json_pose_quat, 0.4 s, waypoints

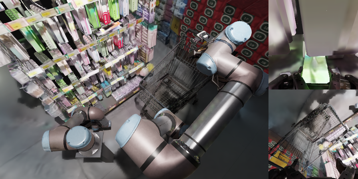R 372 -365 1230, 49 -2 -87, 2 100 -1, 88. L 542 598 199, 63 53 -58, 62 -79 -5, 60. Camera -189 -16 1797, 54 2 -84, 0 -100 -2
{"right": {"position": [0.372, -0.365, 1.230], "rotation": [0.252, 0.008, 0.968, -0.006], "gripper": 0.088}, "left": {"position": [0.542, 0.598, 0.199], "rotation": [0.170, -0.843, -0.279, -0.428], "gripper": 0.060}}

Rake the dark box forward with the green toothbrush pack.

{"left": {"position": [0.547, 0.600, 0.199], "rotation": [0.170, -0.842, -0.277, -0.430], "gripper": 0.040}}
